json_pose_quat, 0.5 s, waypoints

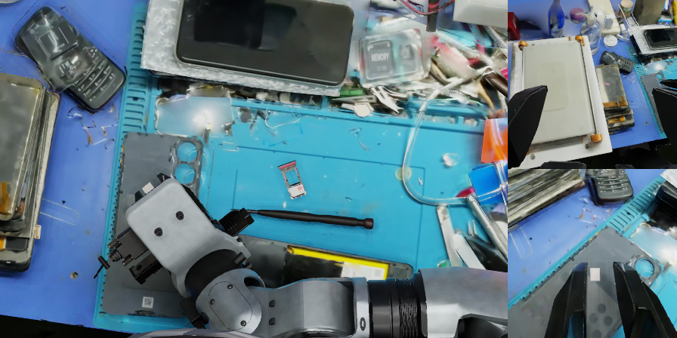R 201 72 29, 64 50 -59, 62 -78 0, 19. L 150 288 272, 77 -27 -58, -32 -95 2, 82. Camera 147 -5 860, 9 -1 -100, 2 -100 1
{"right": {"position": [0.201, 0.072, 0.029], "rotation": [0.149, -0.840, -0.293, -0.430], "gripper": 0.019}, "left": {"position": [0.150, 0.288, 0.272], "rotation": [0.082, 0.878, -0.140, 0.451], "gripper": 0.082}}

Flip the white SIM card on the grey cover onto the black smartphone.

{"right": {"position": [0.197, 0.072, 0.010], "rotation": [0.150, -0.840, -0.294, -0.431]}}
